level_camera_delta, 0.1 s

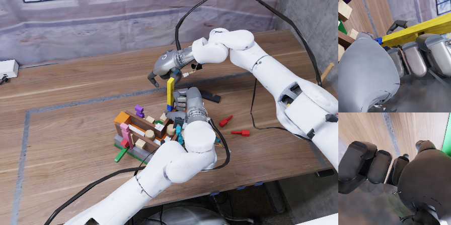R -27 768 634, -7 100 -1, 80 4 -60, 25, tips -31 -140 247, -30 -176 249, -8 -135 151, 11 -139 143, 32 -146 135. L 7 709 510, -72 50 49, 53 -7 85, 38, tips -23 144 242, -22 189 241, 0 141 147, 18 144 139, 35 150 128. Camera 883, 0 83 56, 100 0 0

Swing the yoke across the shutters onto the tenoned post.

R500500500500500500499i500500500m500500500 L509483495500500500503t500500500i500500500r500500500
